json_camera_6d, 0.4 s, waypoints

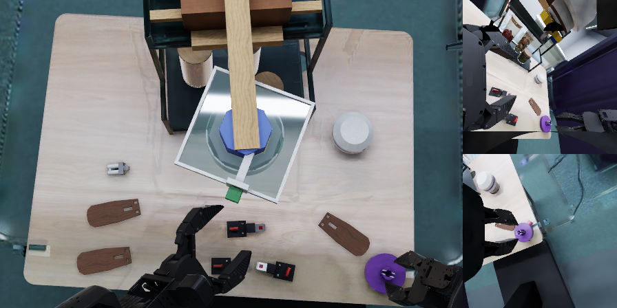R 316 230 1092, -15 7 99, -44 89 -13, 39. L 10 132 1060, 61 -56 57, 48 83 30, 101. Camera 1206, 0 -20 -98
{"right": {"position": [0.316, 0.230, 1.092], "rotation": [0.885, 0.453, 0.103, -0.440, 0.889, -0.129], "gripper": 0.039}, "left": {"position": [0.010, 0.132, 1.060], "rotation": [0.632, -0.091, -0.769, 0.480, 0.826, 0.297], "gripper": 0.101}}

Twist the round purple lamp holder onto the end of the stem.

{"right": {"position": [0.316, 0.230, 1.093], "rotation": [0.885, 0.454, 0.103, -0.441, 0.888, -0.130], "gripper": 0.040}, "left": {"position": [0.011, 0.134, 1.066], "rotation": [0.558, -0.196, -0.806, 0.515, 0.844, 0.151], "gripper": 0.100}}
